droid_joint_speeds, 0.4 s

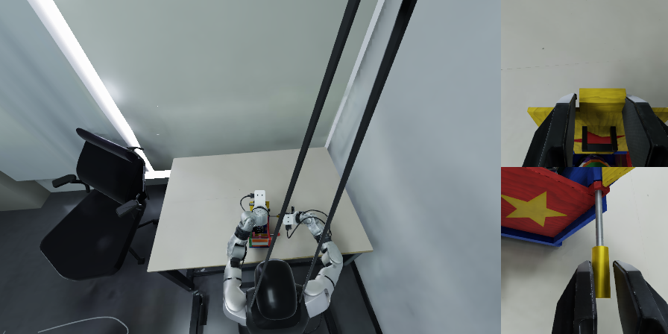R joints -59 -51 43 31 19 -14 50, 395 -108 114, 45 70 -56, 82 -7 57, 11. L joints -91 14 -18 30 -89 64 75, 426 2 241, 81 -7 -59, -9 -100 -1, 28. Camera -77 75 1094, 65 -4 -76, -9 -100 -2

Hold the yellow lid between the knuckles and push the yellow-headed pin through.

[-0.02, 0.03, 0.03, -0.08, -0.01, 0.11, -0.05, 0.90, 0.00, 0.00, 0.00, 0.00, 0.00, 0.00, 0.00, 0.75]
